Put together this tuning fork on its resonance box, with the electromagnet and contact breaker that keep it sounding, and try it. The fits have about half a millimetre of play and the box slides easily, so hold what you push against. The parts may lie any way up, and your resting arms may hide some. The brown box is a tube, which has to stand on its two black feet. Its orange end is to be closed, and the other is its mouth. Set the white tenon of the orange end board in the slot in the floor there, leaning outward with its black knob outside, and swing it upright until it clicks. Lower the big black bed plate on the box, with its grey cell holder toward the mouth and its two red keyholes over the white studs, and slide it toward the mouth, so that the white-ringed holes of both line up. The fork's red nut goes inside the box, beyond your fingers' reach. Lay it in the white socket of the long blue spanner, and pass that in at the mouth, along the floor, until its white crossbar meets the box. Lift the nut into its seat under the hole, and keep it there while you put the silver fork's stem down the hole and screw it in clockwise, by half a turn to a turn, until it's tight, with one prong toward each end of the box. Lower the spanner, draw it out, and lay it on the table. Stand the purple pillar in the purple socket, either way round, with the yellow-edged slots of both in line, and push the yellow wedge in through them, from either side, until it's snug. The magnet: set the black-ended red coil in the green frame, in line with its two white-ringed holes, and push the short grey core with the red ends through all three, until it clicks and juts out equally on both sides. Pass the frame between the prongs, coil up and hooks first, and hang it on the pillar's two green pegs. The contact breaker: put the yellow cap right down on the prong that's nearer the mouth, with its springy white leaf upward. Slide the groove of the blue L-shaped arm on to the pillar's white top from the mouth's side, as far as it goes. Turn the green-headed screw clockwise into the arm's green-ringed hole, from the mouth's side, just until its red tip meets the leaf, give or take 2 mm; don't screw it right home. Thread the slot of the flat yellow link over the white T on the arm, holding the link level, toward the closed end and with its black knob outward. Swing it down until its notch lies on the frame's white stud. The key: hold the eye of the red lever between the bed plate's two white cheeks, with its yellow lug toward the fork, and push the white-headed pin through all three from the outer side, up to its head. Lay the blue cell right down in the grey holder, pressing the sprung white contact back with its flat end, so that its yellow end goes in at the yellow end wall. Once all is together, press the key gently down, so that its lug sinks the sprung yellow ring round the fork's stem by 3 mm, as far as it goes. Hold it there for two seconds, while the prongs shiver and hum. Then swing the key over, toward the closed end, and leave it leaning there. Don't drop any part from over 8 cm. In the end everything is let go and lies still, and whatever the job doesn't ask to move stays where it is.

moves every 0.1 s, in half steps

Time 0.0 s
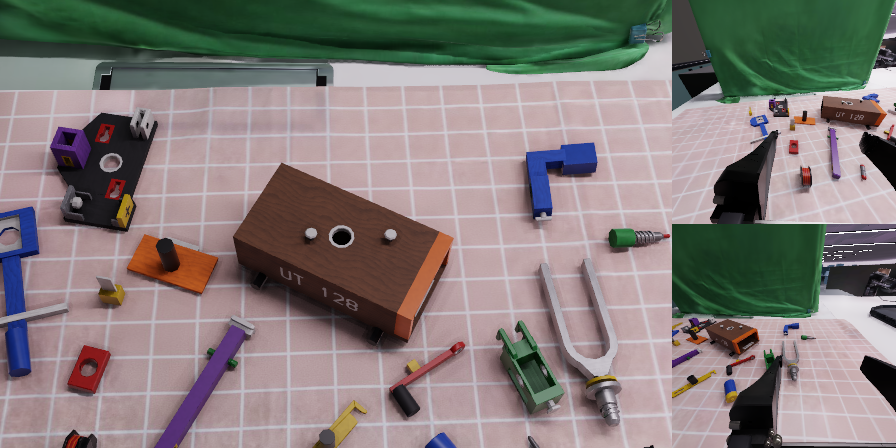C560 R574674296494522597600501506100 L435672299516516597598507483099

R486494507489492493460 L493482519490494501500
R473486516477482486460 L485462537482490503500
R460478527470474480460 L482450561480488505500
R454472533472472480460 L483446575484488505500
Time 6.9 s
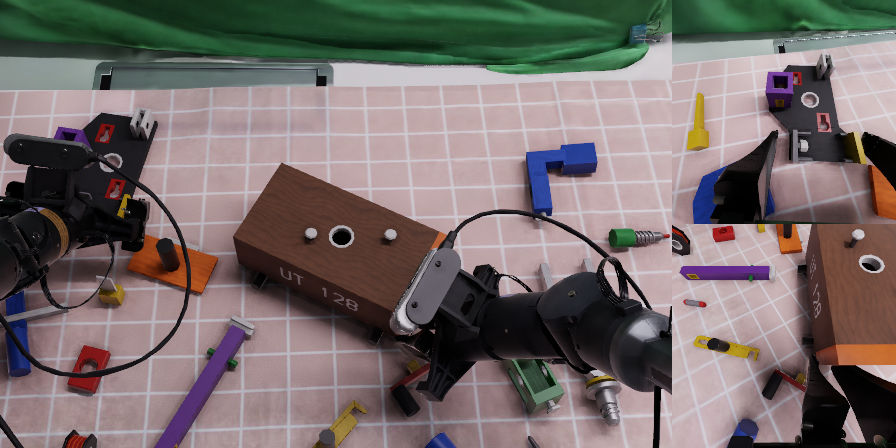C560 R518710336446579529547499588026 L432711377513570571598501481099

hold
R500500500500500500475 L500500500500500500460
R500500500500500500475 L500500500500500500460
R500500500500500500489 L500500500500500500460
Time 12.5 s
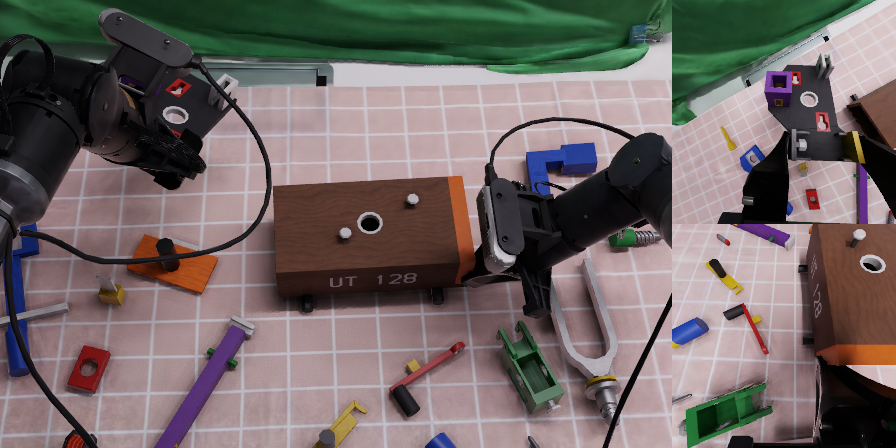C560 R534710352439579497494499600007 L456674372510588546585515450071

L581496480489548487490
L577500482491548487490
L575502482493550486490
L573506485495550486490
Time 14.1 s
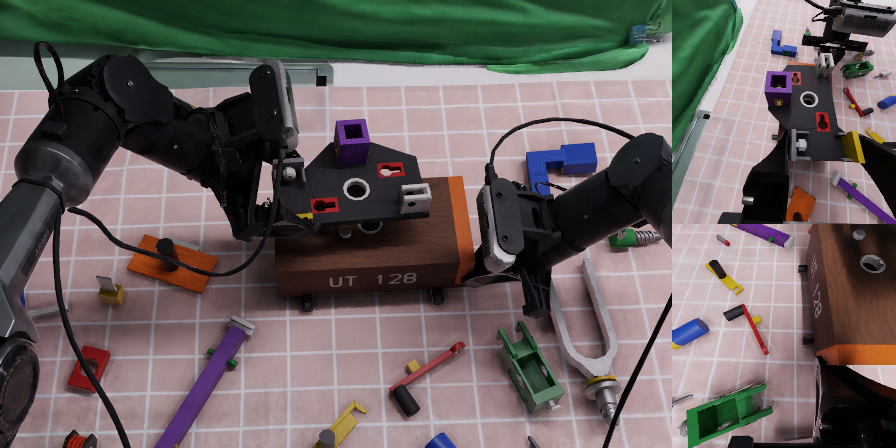C560 R534710352439579497494499600007 L491683361566575508513499401071

L526526496503508490490
L524526496501506492490
L524528496501506492490
L524528496501506492490
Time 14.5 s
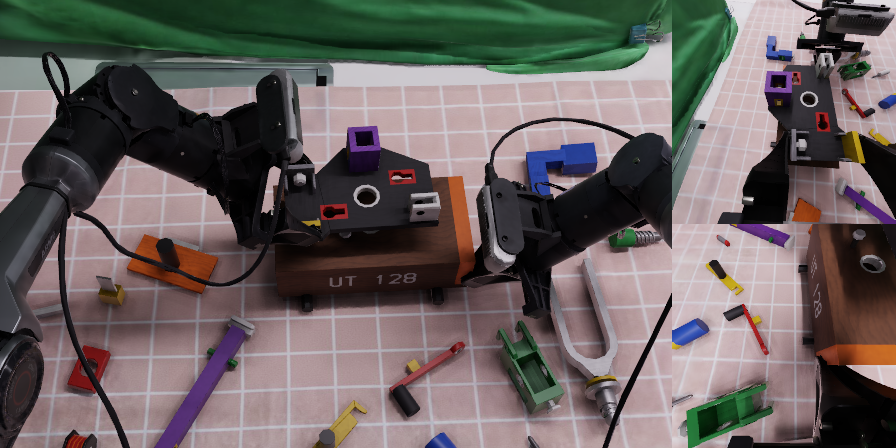C560 R534710352439579497494499600007 L494685361569572507508501400071

L522528494501506492490
L520524497499504492490
L516520497
L514516497
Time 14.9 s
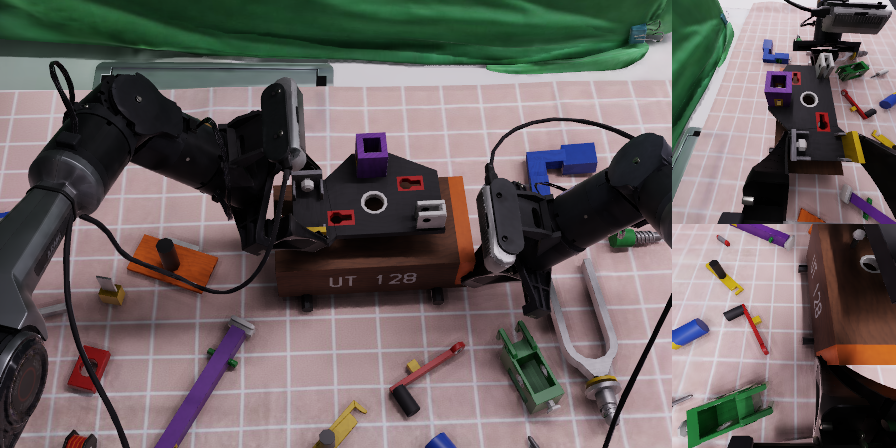C560 R534710352439579497494499600007 L495686360571570505506502400071

L512514497
L510514499
L510514499
L510512499
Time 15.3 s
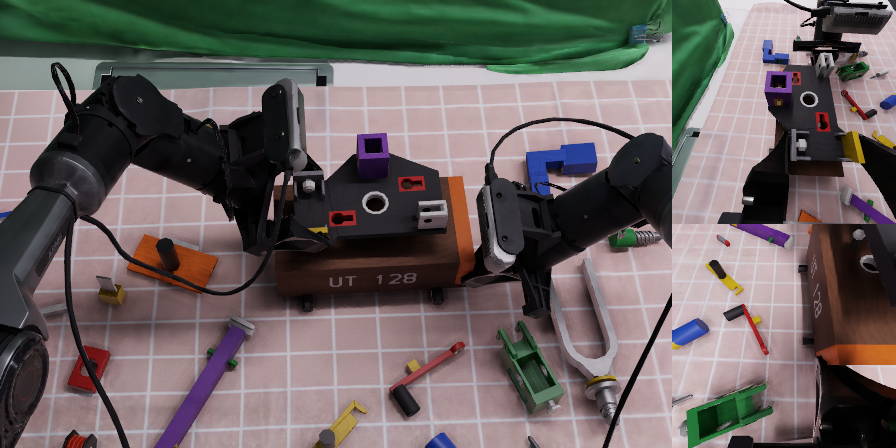C560 R534710352439579497494499600007 L496687360572570505506502400071

L508512497
L506508498
hold
hold
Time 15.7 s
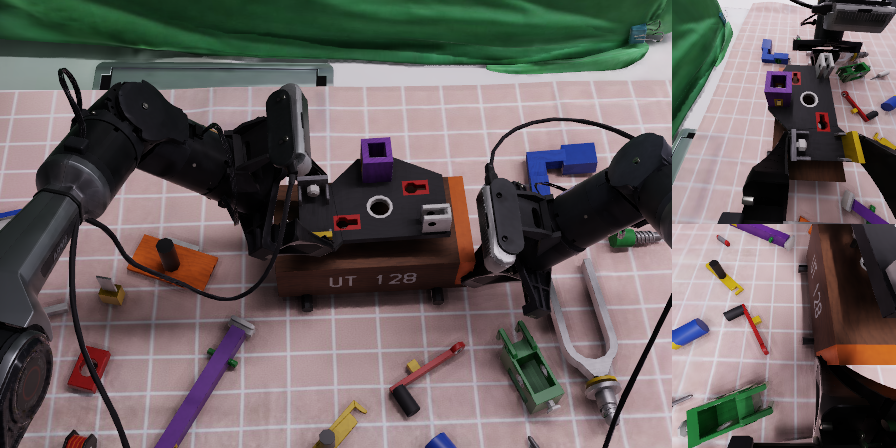C560 R534710352439579497494499600007 L496688360572569505506501400071

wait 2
L500504502500502502490
L502510504
L504510504
L502504506
L502498506
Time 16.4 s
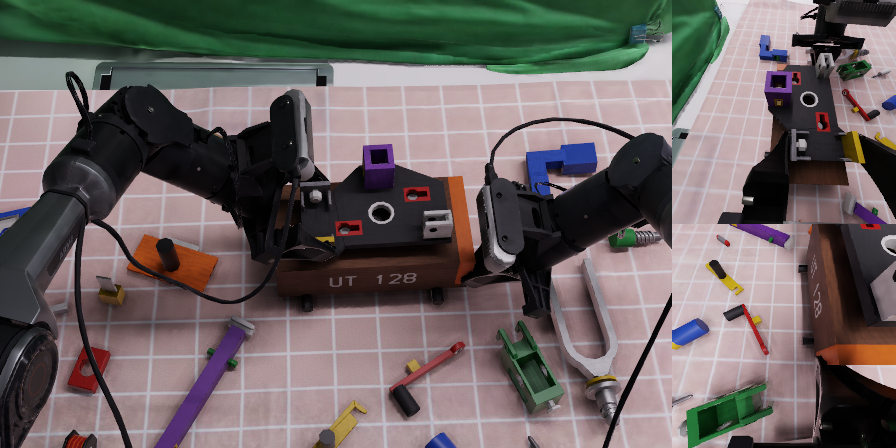C560 R534710352439579497494499600007 L497691360572570504506499400071

L500494506
L500494506
L500494504
L500494506
L500496504
L498498502
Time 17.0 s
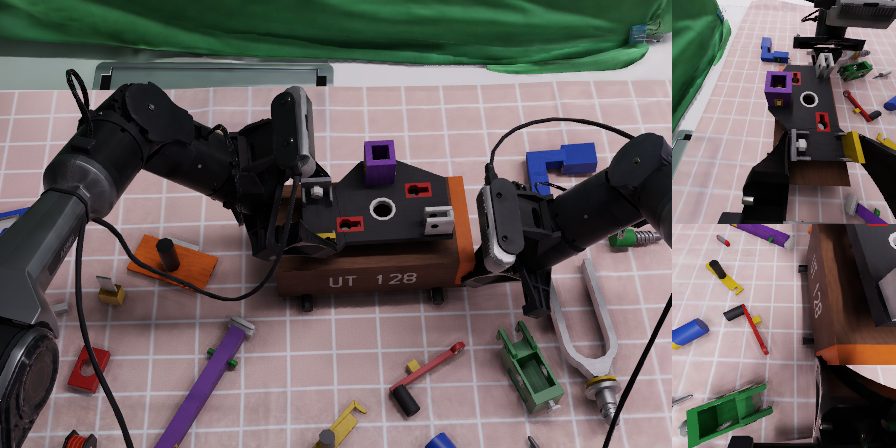C560 R534710352439579497494499600007 L497690360572569504506501400071

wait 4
L500502498
L500504498
L500508498
L500510498
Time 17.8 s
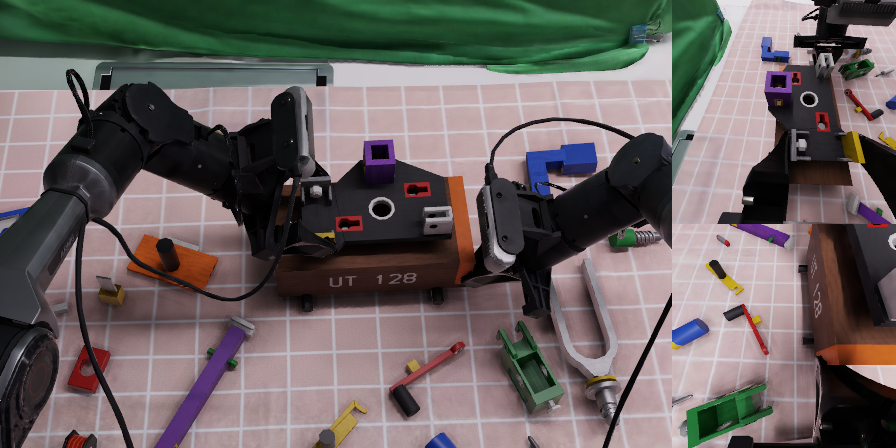C560 R534710352439579497494499600007 L497690361571570505505502400071

L500512496
L500514496
L500514496
L502510496
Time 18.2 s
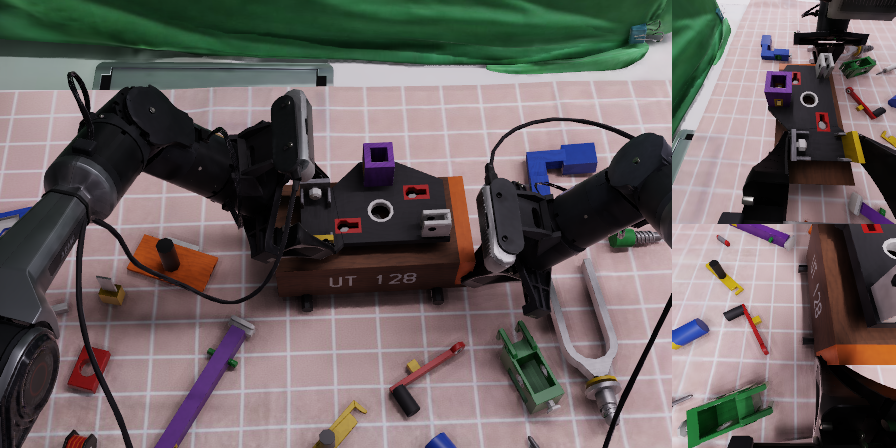C560 R534710352439579497494499600007 L497691361571570505505503400071

L502508496
L502508496
L502508496
L502508496
L502508496
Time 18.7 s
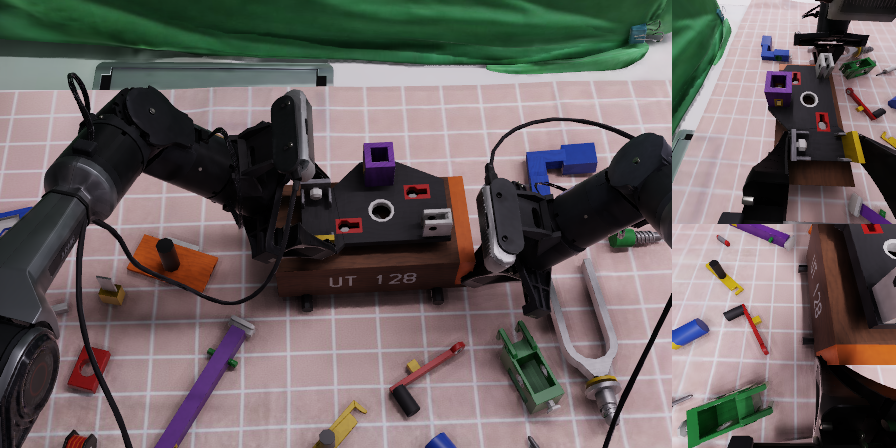C560 R534710352439579497494499600007 L497691361572570505505502400071

L500506496
L500506498
L500506498
L500506498
L500504498
L500504498
L500504498
L500504498
L498504498
hold
hold
L500500500
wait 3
L500496502
L500492500
L500490500
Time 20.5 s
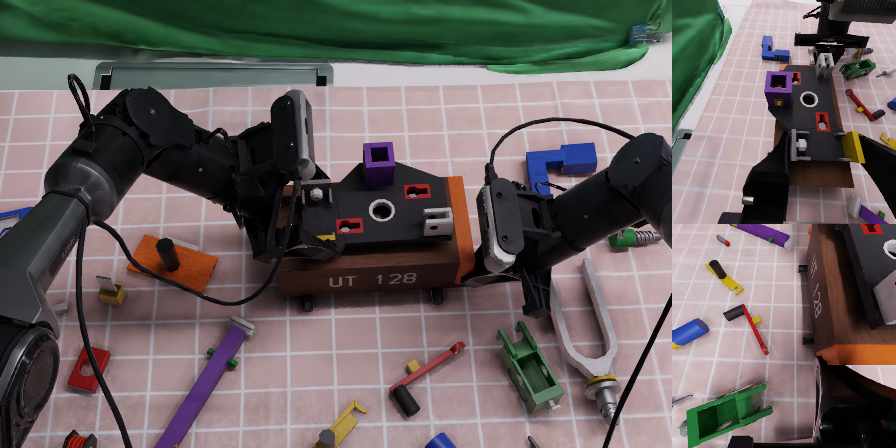C560 R534710352439579497494499600007 L497691361572569505506501400071

L500486500
L500488498
L500490498
L502492496
L502492496
L500496496
L500500496
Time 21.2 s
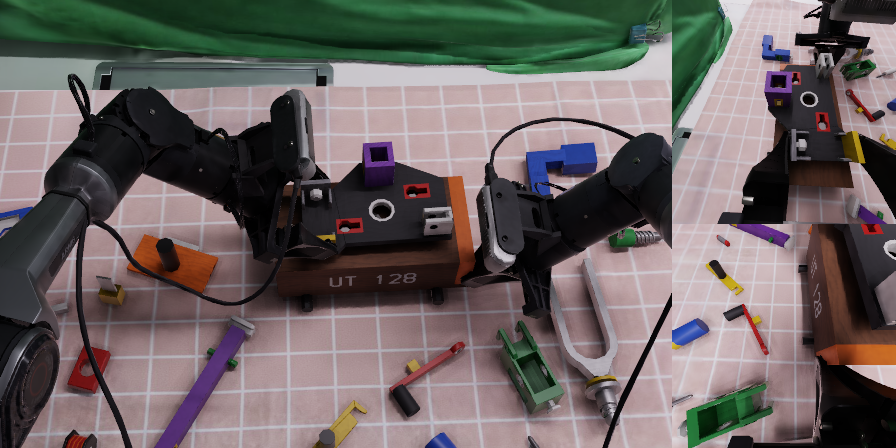C560 R534710352439579497494499600007 L497691361572569505507501400071

L500502496
L502504496
L500504496
L502504496
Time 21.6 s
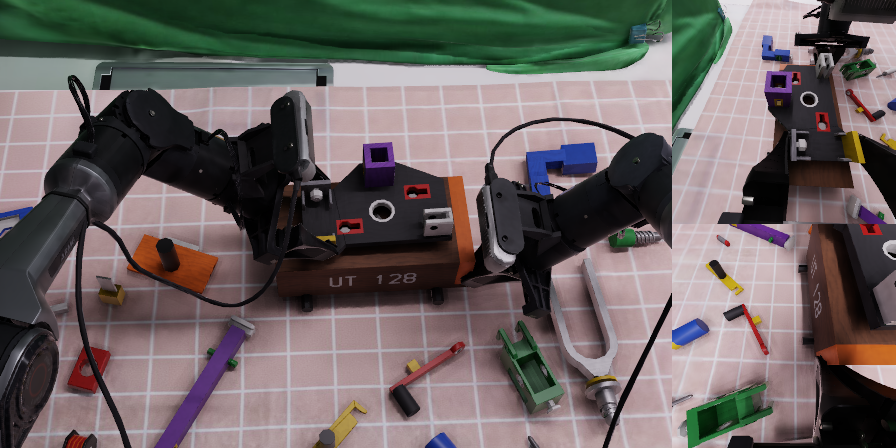C560 R534710352439579497494499600007 L497691360572569506507501400071

L502504494
L500502496
L500502496
L500502496
L500502496
hold
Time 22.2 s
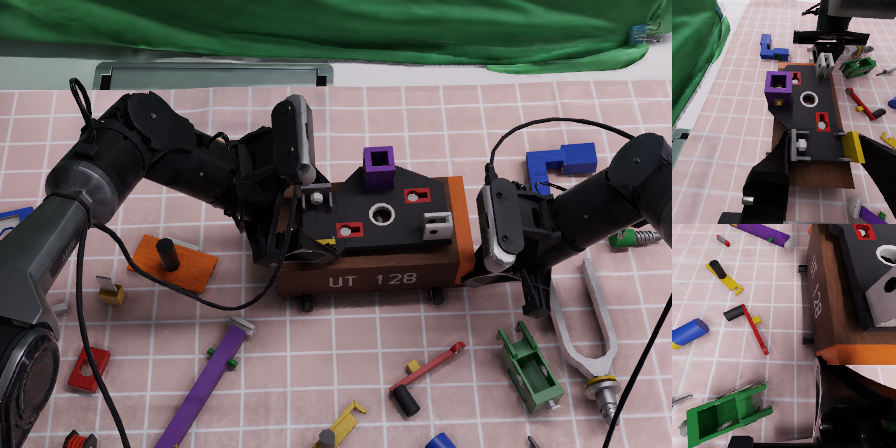C560 R534710352439579497494499600007 L497693360571570505506501400071

hold
L500488502
L502484502
L502486502
L500486502
L500486502
L500488502
L500488504
L500488502
L502490502
L502490502
L502490502
L502492502
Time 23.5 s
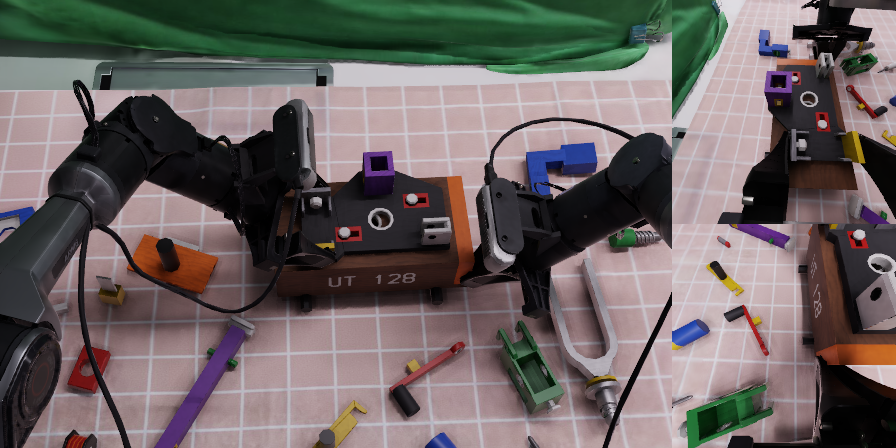C560 R534710352438579497494499600007 L497694360571570505505501400071

L500500500
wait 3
L500502500
L500506500
L500510502
L498512502
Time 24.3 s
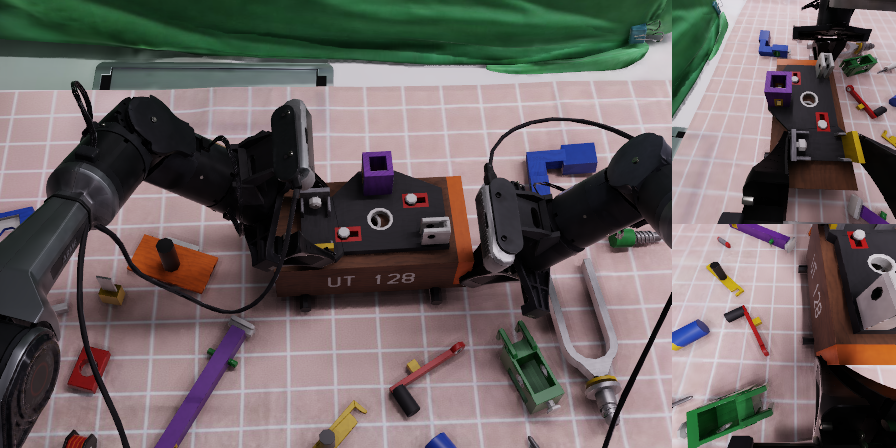C560 R533710352438579497494499600007 L497694360571570505506501400071

L498512504
L498510504
L500510502
L500510502
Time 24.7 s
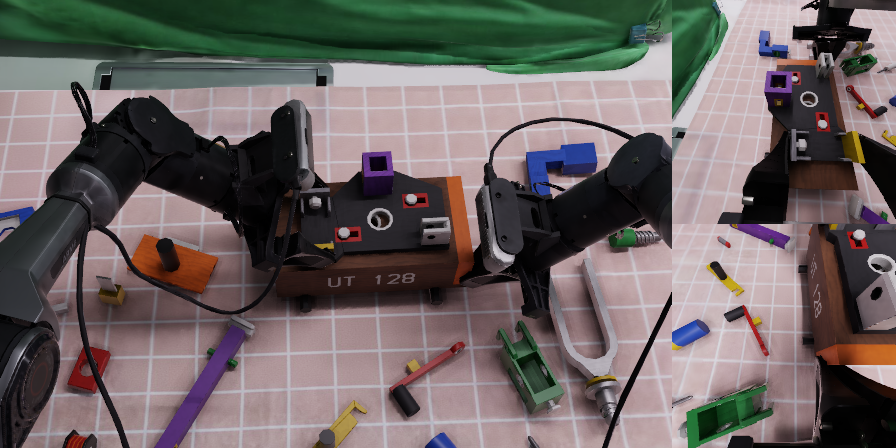C560 R534710352438579497494499600007 L497694360571570505505501400071

L498510502
L498510502
L500508502
L500508502
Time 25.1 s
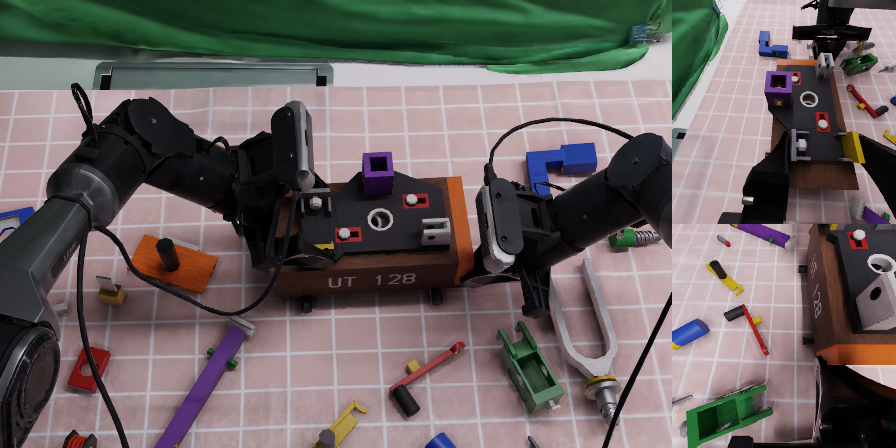C560 R534710352439579497494499600007 L497694360572570505505502400071

L500506502
L498506502
L498506500
L498506500
L498506500
L498506500
L498504500
L498504500
L498504500
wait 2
